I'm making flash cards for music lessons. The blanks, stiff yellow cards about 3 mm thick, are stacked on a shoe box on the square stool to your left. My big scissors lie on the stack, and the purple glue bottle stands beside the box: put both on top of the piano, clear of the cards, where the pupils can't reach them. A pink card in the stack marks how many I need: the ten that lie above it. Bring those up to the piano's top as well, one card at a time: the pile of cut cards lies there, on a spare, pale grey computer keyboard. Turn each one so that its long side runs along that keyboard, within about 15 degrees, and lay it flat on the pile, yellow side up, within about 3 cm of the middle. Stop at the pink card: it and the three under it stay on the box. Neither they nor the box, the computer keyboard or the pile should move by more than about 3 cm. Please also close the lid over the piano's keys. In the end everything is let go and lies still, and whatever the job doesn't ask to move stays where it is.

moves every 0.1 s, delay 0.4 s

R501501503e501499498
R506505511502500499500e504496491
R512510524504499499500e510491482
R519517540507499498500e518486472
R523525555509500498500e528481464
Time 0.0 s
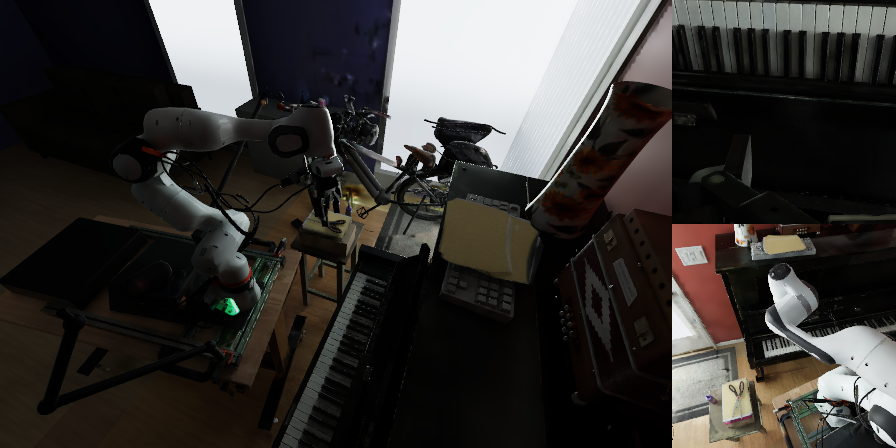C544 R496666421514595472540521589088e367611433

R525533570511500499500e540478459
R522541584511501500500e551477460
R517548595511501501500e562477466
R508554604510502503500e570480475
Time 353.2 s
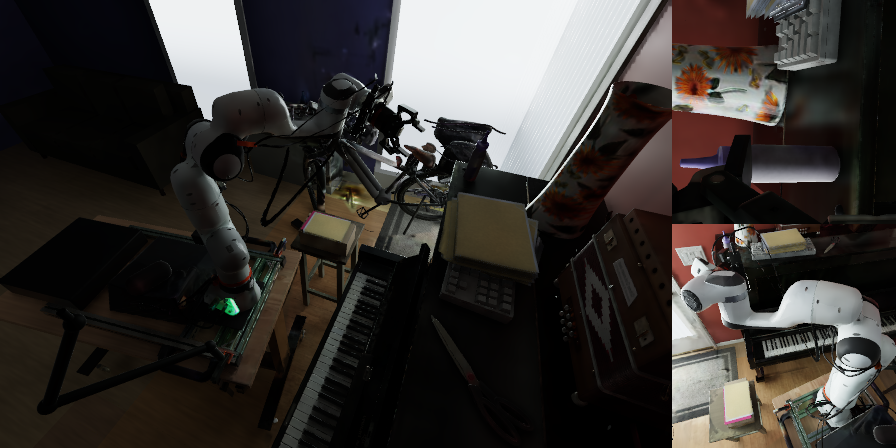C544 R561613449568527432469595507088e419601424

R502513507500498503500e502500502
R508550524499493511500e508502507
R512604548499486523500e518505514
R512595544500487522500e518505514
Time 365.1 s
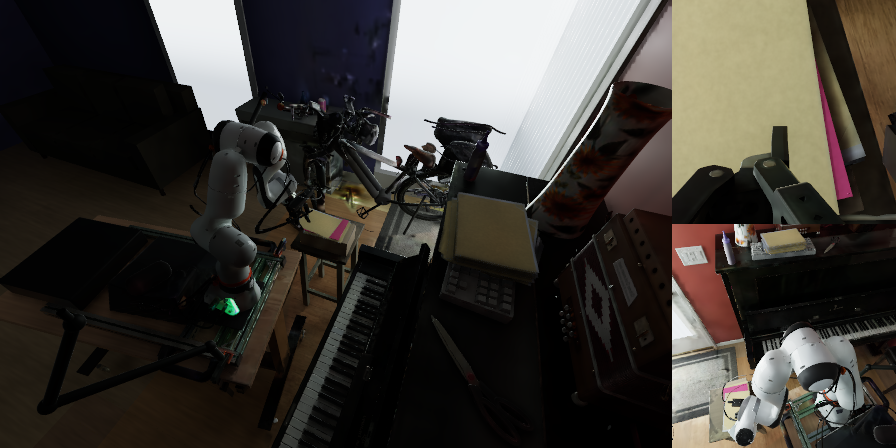C544 R461768521544589489440520422053e430616459

R482492520525513489500
R480497521526512490500
R479501521527512492500
R478515520526510494500
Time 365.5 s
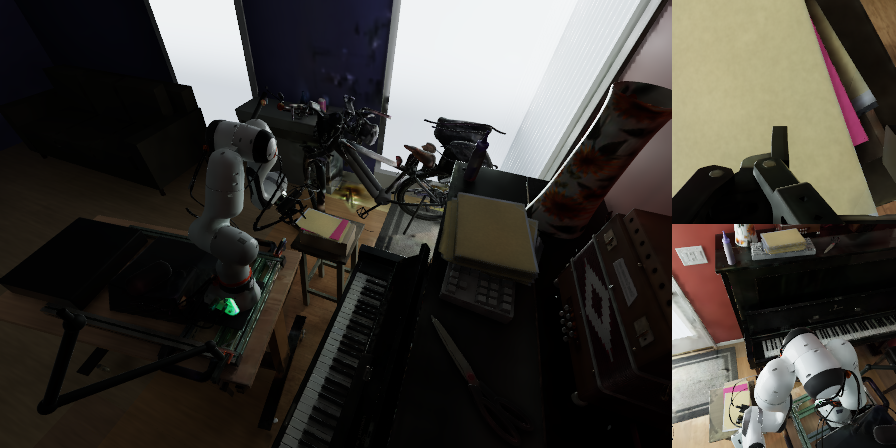C544 R455766526555584497433542439053e425616461

R478527518523509495500
R480535516520507497500
R486530514514505498500
R495528514510502496500
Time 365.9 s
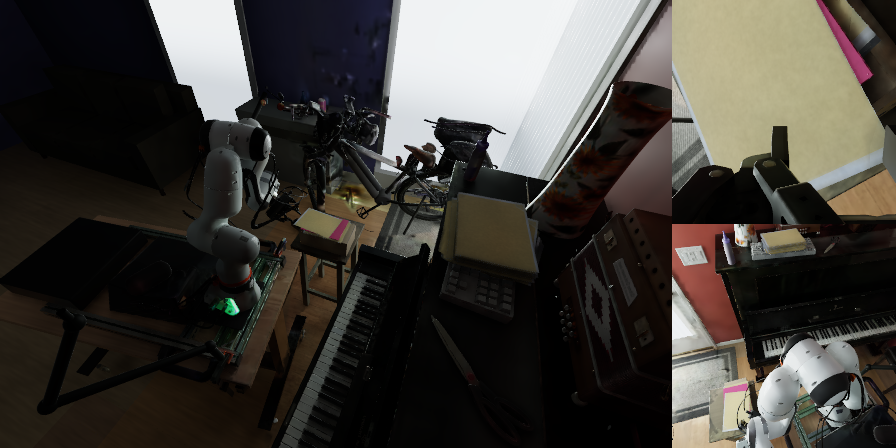C544 R448765532563577510431561460053e421616463

R501526514508501493500
R503522512507500493500
R505519512506499492500
R508515512506499491500
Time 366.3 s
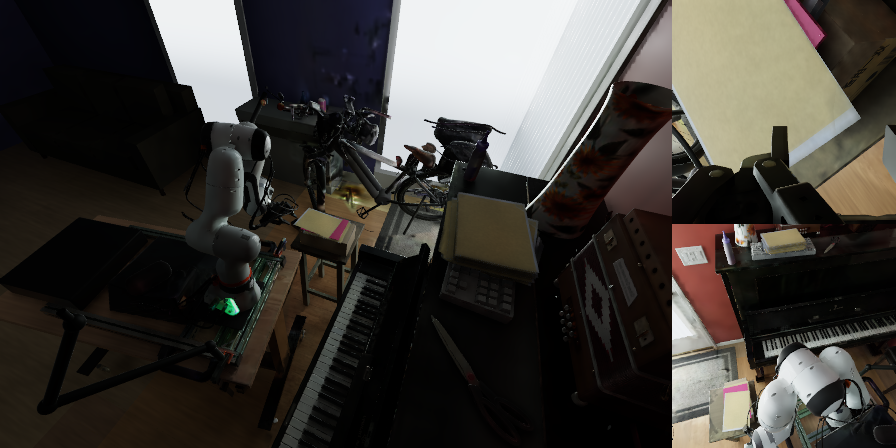C544 R443771534567573517432569476053e419620469

R509511512505499492500
R509509512505498493500
R508507512505498494500
R509506511505498495500
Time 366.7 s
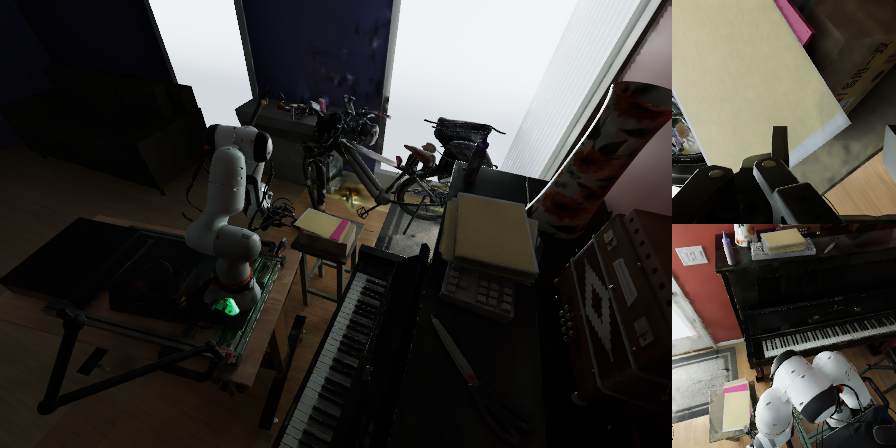C544 R444775535572567519437575479053e418625474

R509506511505498495500
R506506510504498496500
R503506509504498498500
R500507509503498499500
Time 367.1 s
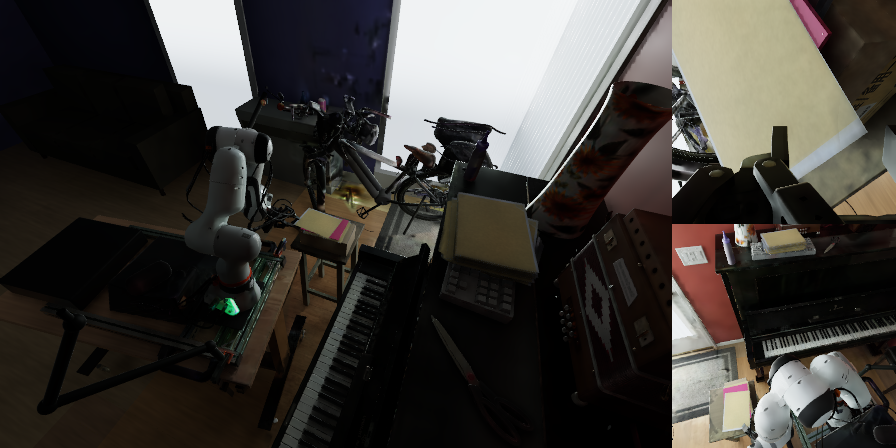C544 R447776536577561521442579481053e418628476

R500506508503498499500
R499506508503498499500
R499506508503498499500
R499506506
